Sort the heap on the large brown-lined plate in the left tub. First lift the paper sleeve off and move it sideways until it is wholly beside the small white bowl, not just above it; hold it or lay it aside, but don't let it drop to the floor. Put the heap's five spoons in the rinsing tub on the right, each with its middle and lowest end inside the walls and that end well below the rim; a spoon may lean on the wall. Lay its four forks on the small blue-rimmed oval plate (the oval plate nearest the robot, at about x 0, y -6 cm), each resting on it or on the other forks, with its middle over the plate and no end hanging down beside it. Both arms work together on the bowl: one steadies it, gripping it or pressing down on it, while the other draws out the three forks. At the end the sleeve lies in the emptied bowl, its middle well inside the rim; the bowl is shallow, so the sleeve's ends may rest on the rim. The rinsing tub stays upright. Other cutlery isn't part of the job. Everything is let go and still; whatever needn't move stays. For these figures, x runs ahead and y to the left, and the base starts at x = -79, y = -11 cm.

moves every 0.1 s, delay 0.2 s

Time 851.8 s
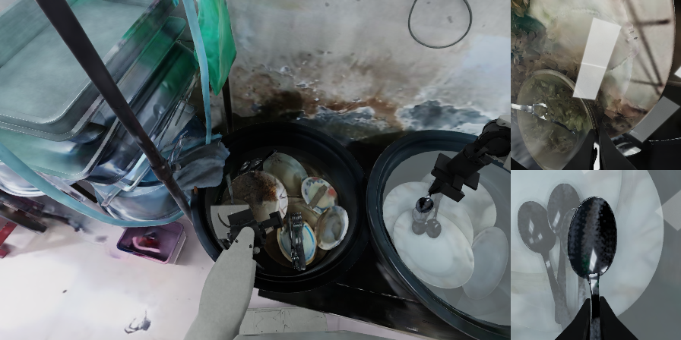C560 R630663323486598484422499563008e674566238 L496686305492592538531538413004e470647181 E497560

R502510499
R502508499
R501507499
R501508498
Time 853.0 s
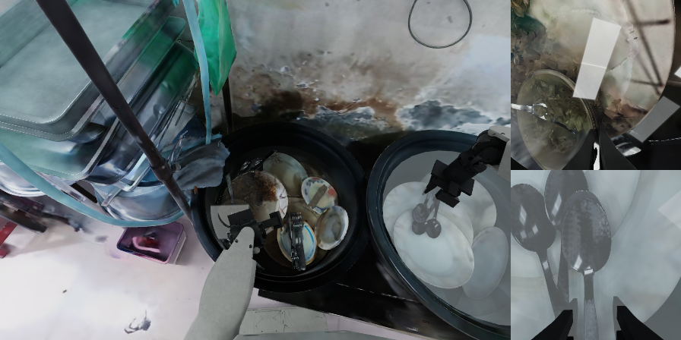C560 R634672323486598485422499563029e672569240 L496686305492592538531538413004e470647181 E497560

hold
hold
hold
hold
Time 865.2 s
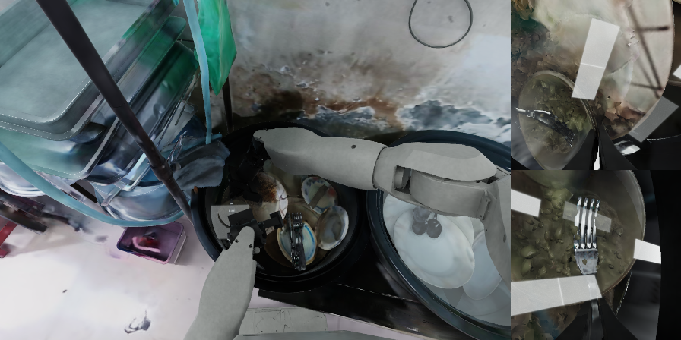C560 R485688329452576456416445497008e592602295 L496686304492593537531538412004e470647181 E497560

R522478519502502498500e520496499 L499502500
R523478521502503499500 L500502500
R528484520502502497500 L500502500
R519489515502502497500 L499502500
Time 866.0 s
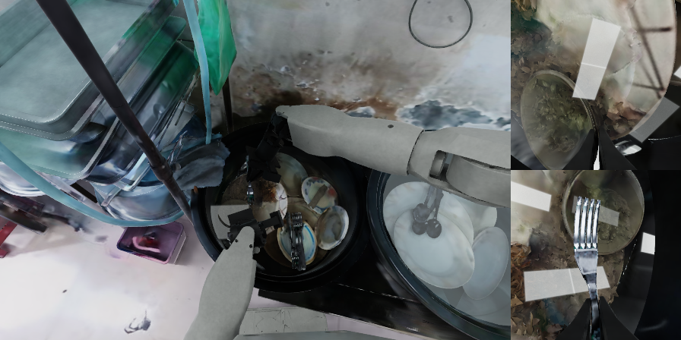C560 R501675338455580460413450496008e605594296 L496685305492592538531538413004e470647181 E497560

R529499503501502498500 L500502500
R532499497502502497500
R536497494502502497500
R529500499502502497500
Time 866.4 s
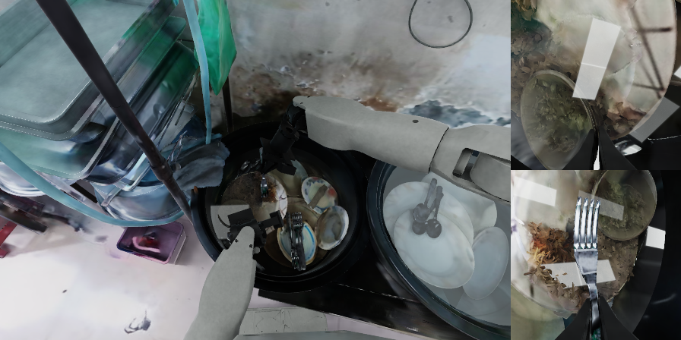C560 R511670342456582463412452498008e613592294 L496685305492592538531538413004e470647181 E497560

R530503497502502497500 L501502500500500500516
R531504490502502497500 L500502500500500500516
R533503483502502497500 L500501500500500500511
R526504491501502498500
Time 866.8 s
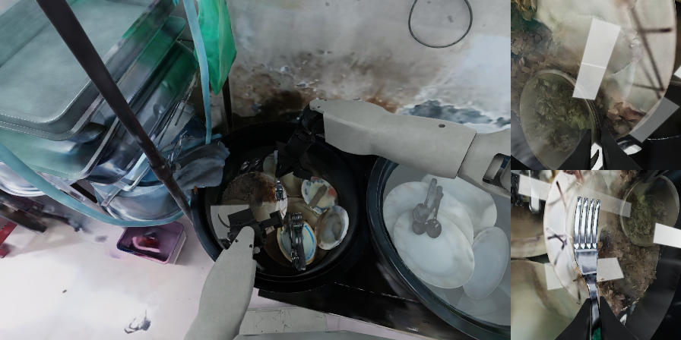C560 R522670339459584466411455498008e623590290 L496685305492592538531538413013e470647181 E497560

R526506489502502497500e523503483
R526507481502502497500e526504479 L500502500
R526507471502502497500
R522505484501503498500
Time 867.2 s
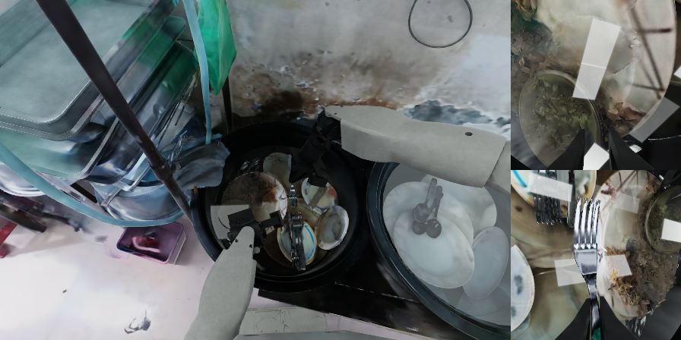C560 R533671334461587469409459499008e633588285 L496685305492592538531538413019e470647181 E497560

R516506481501502498500 L500495499
R510507472501502498500 L500489498
R506507461501501498500 L500484498
R505505475 L500490500
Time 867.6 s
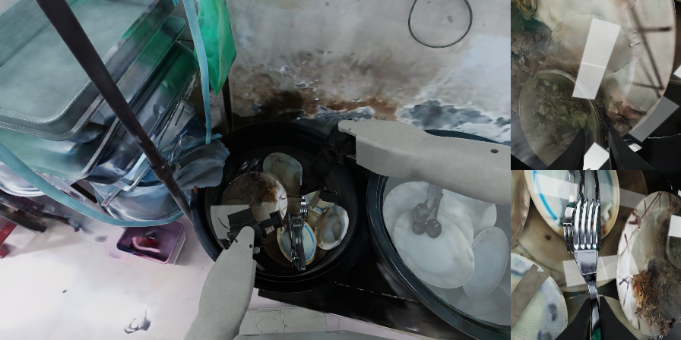C560 R540673325463589472408462501008e641589278 L496684305492592537531538413019e470647181 E497560

R504508475e510509484 L497485497500504500500
R500508472502501498500e509512483 L493477494499507501500
R495507462 L489470493500508502500e490501497
R497507470 L491480497501505502500e500501497
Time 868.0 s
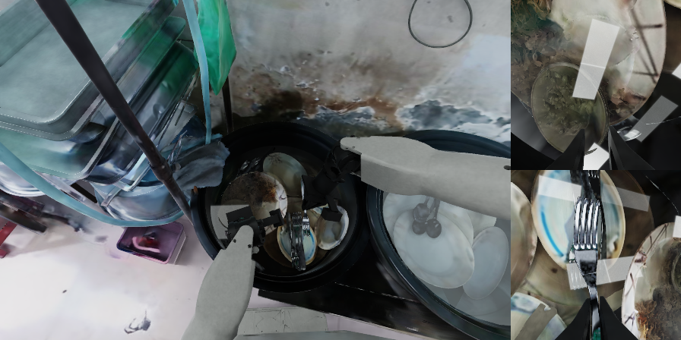C560 R540674314465590473407464501008e645590272 L495678303493593537529537412019e469647181 E497560

R500514479500501499500 L493480494500506501500
R500520483 L493475489498508500500
R498524478 L488468487499510501500
R497517482e500516487 L489477493500507502500
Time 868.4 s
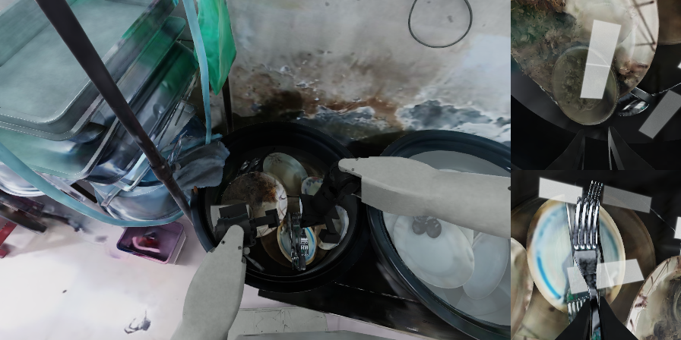C560 R539679303466590474406465501008e647593267 L492668302495593537520538409019e465647181 E497560

R499511488e500513490 L490479491503504500500e495499489
R499504495 L491475486505503497500e498496480
L491469482506503495500
R499498505 L495481485504503497500
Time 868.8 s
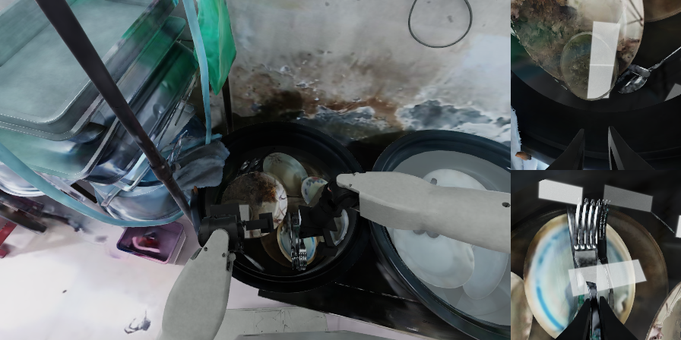C560 R538685296466590473406465502008e647597264 L487657298497592539512539409019e460646180 E497560

R499499504 L492481486504503498500
R499500503 L491477483505503497500
L489470480507504496500
L493481484504503498500
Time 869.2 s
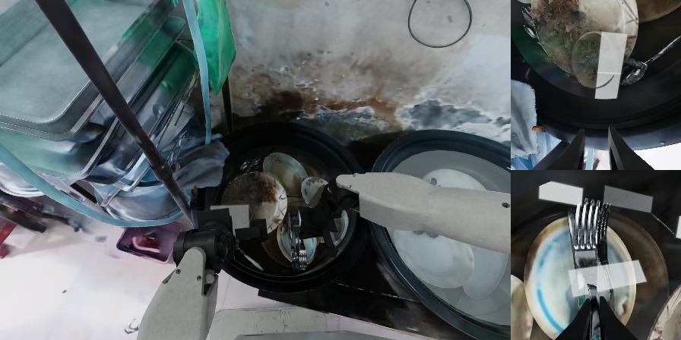C560 R538684296466590473406465502008e647597264 L485648294503590544511544411019e458645174 E497560

L493482484504503498500
L493477484505503497500
L490471482506503496500
L493481484504503497500
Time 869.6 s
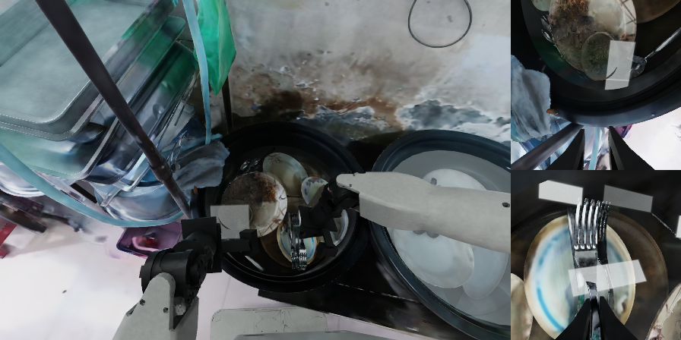C560 R538684297466590474406465502008e647597264 L481637287510585552510551415019e453641166 E497560

L495485487503503498500
L496486488503502498500
L495487490503502499500e485493488
L497490491502502499500e484493490
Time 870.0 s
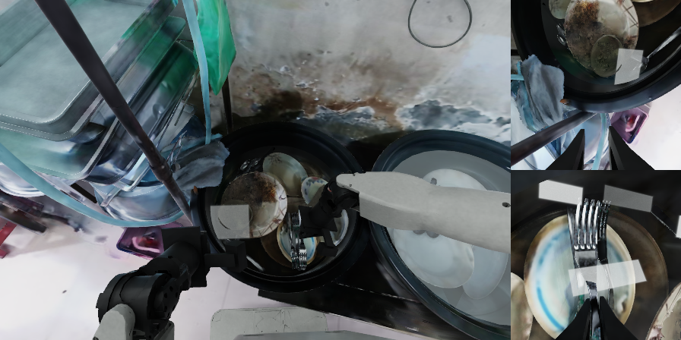C560 R538684297466590474406465502008e647597264 L478628282516581556510556417019e449638160 E497560

L497493493502502500500
L497494495
L499495494501501499500
L498495495
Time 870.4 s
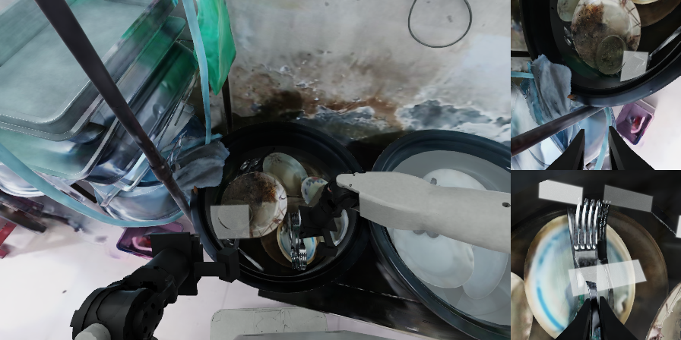C560 R538684297466590474406465502008e647597264 L477623280517579559509558419019e445635157 E497560

L498496495501501499500e490495493
L499496495e488495493
L499498496
L499500498
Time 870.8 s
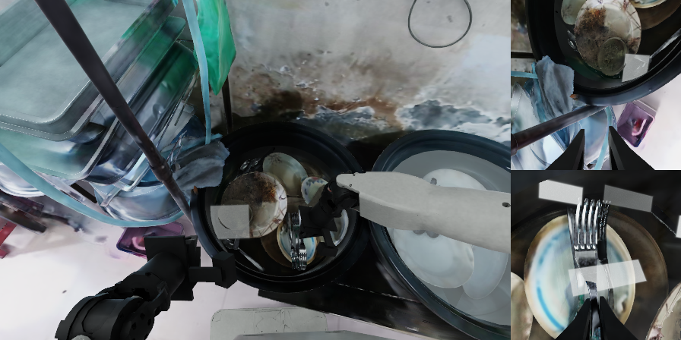C560 R538684297466590474406465502008e647597264 L476620278519577560510560420019e444634155 E497560

hold
hold
L501502499
L501502499
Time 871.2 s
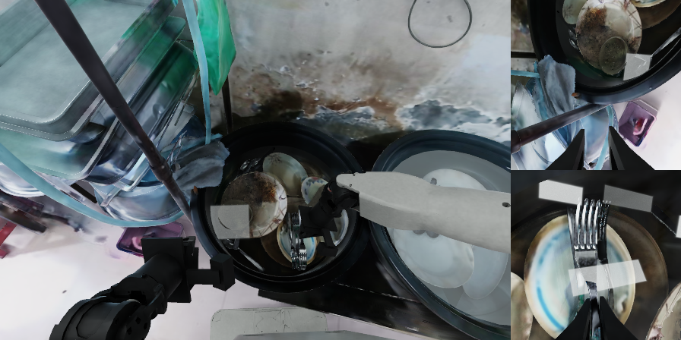C560 R538684297466590474406465502008e647597264 L476619277519577561509560421019e442633154 E497560

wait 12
R500504500
R500508500
R500508500
R500509500
R499509499
R499508499
R498508498
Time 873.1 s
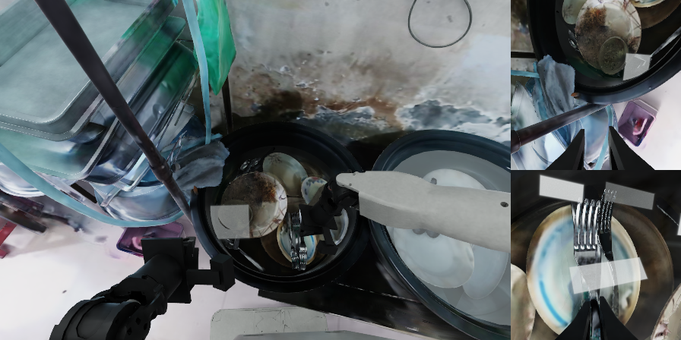C560 R539685299466591475406465502008e647597264 L476620277519577560509560420019e442633154 E497560

R498509498
R498509498
R499506498
R499504497
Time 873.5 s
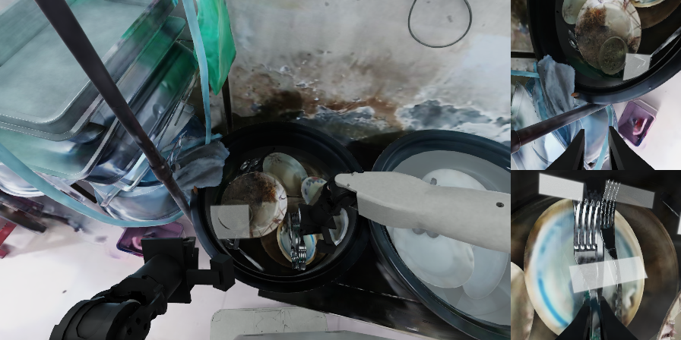C560 R539687300466591476406465502008e646598264 L476620277519577560509560420019e442633154 E497560

R499504497500500500514
R500503497500500500511
R500503497499500500508
R499503498
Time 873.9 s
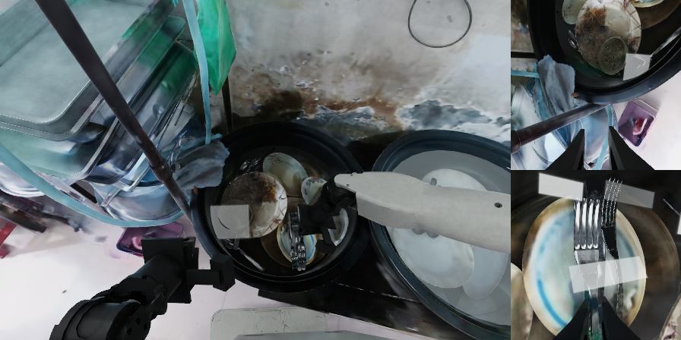C560 R539688300466591476406465502014e646598264 L476620277519577560509560420019e442633154 E497560

R499502499
hold
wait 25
R505489510500500500512
R509475520500500500512
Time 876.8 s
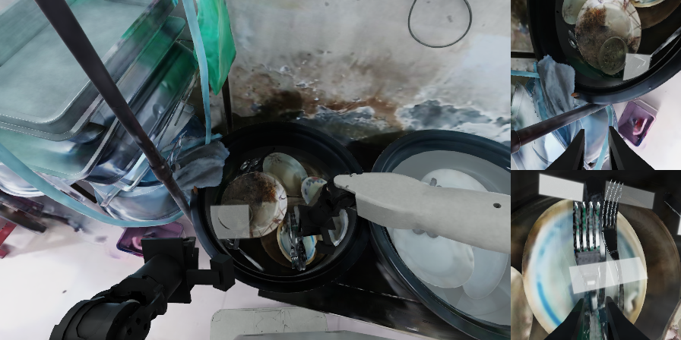C560 R539688299466591475406465502018e646598264 L476620277519577560509560420019e442633154 E497560

R514471529502504497516
R516470539504508495510
R515480534504512493506
R513491527504515491500
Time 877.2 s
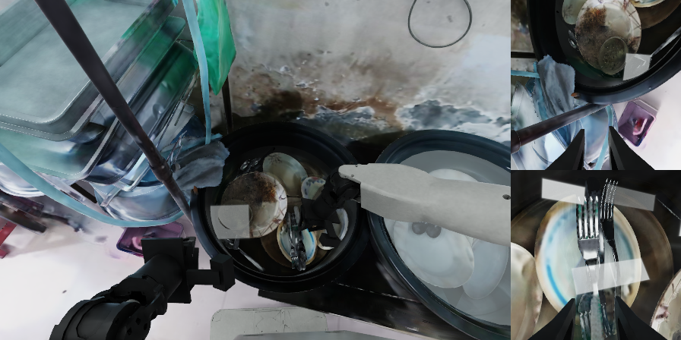C560 R542681304467591475406467504034e647595265 L476620277519577560509560420019e442633154 E497560

R512495524504516489500
R512497520503516489500
R511496522504516490500
R511496522504516490500
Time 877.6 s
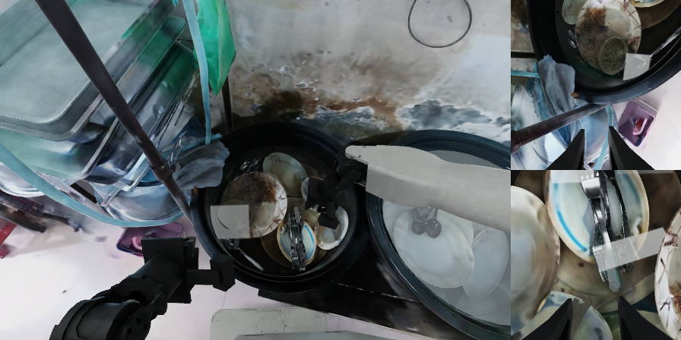C560 R547676315475596485405478520037e648592267 L476620277519577560509560420019e442633154 E497560

R510494524504516490500
R510494526505517490500
R509496524505517490500
R509499521504516490500
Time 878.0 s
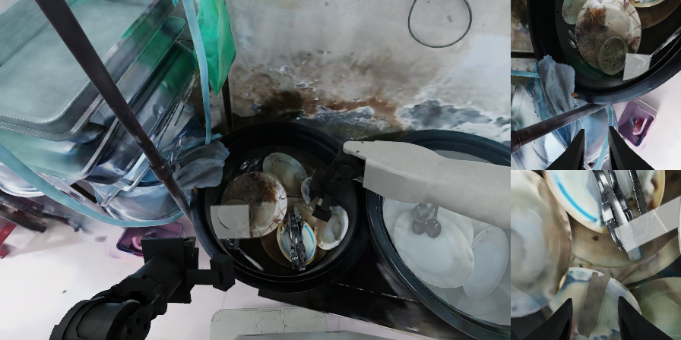C560 R552676322489599493410493544037e646592269 L476620277519577560509560420019e442633154 E497560

R505507515502510494500e491510503
R501512510502504498500e493512499
R501515505
R503517498
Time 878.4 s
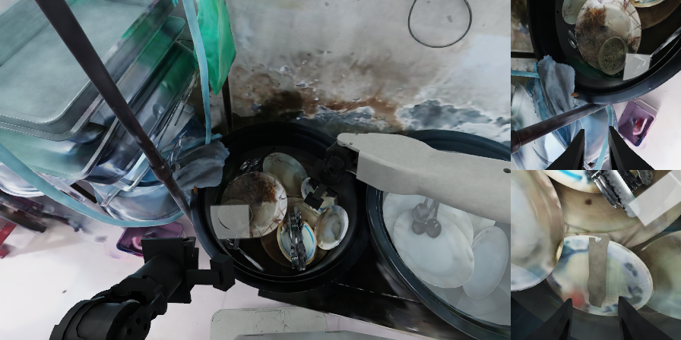C560 R555675330499600500420499559037e643593272 L476620277519577560509560420019e442633154 E497560

R502514499
R501509503500501499500
R501509503
R500509503
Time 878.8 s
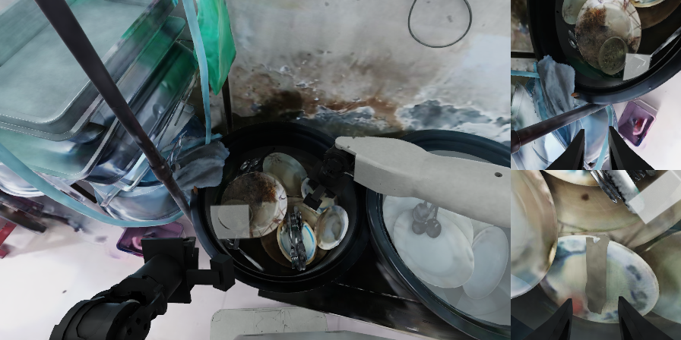C560 R556680330499600499420500560037e642596271 L476620277519577560509560420019e442633154 E497560

R501509502
R501506502
R501503501
R500502501
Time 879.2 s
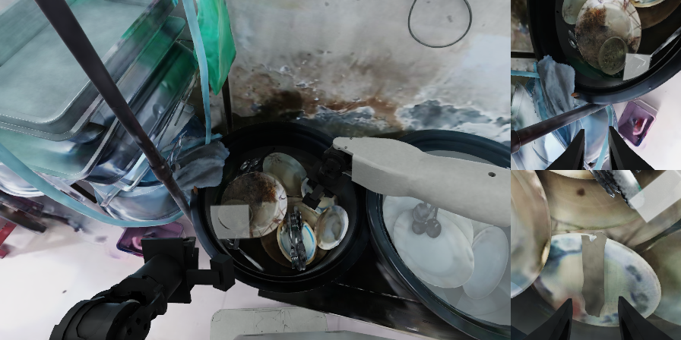C560 R556682331500600500421500561037e641596272 L476620277519577560509560420019e442633154 E497560

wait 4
R500504500
R501507500
R501510499
R501511498
R501510498
